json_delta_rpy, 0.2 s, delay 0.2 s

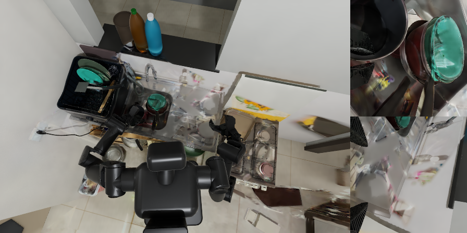R 382 -332 344, 79 22 -57, 27 -96 1, 95. L 457 219 104, 34 -40 -85, -72 -69 4, 17. Camera 20 -44 1450, 32 0 -95, -3 -100 -1

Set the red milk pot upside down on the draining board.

{"left": {"position": {"x": 0.3, "y": 0.1, "z": 0.4}, "rotation": {"roll": 0.1, "pitch": -0.2, "yaw": 0.0}, "grip": 0.00}}
